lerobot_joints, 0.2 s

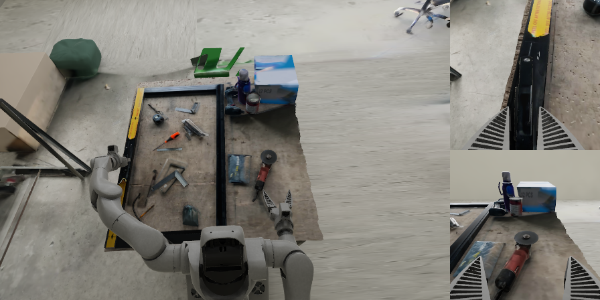R joints -128 4 9 -163 6 -16 5, 337 -274 212, 93 -3 -37, -3 -100 0, 119. L joints -39 56 133 -43 -112 28 -13, 646 609 56, 51 8 -85, 15 -99 0, 39. Camera -116 -16 1417, 51 0 -86, -4 -100 -2
{"right_j1.pos": -128.4, "right_j2.pos": 4.4, "right_j3.pos": 9.3, "right_j4.pos": -162.9, "right_j5.pos": 6.2, "right_j6.pos": -16.2, "right_j7.pos": 4.7, "right_grip.pos": 99, "left_j1.pos": -38.7, "left_j2.pos": 56.1, "left_j3.pos": 133.0, "left_j4.pos": -43.3, "left_j5.pos": -111.6, "left_j6.pos": 28.3, "left_j7.pos": -13.3, "left_grip.pos": 32}

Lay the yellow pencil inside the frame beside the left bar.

{"right_j1.pos": -128.4, "right_j2.pos": 4.4, "right_j3.pos": 9.3, "right_j4.pos": -162.9, "right_j5.pos": 6.2, "right_j6.pos": -16.2, "right_j7.pos": 4.7, "right_grip.pos": 99, "left_j1.pos": -41.9, "left_j2.pos": 58.6, "left_j3.pos": 133.6, "left_j4.pos": -47.9, "left_j5.pos": -110.9, "left_j6.pos": 28.8, "left_j7.pos": -11.1, "left_grip.pos": 34}
